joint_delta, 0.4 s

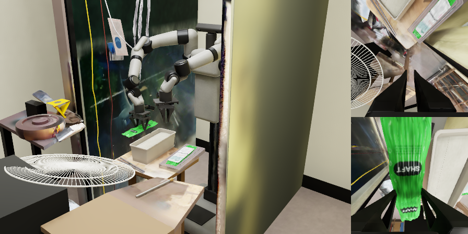R joints -78 41 -94 -85 -49 -46 -33, 383 -166 118, -1 4 -100, -11 99 4, 54. L joints -92 28 -88 -56 12 -16 -74, 536 166 288, 0 1 -100, -83 56 0, 16. Camera 1645 1198 853, -71 -62 -34, -66 75 0

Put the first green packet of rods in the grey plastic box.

R520439537490548516425459 L500500500500500500500501
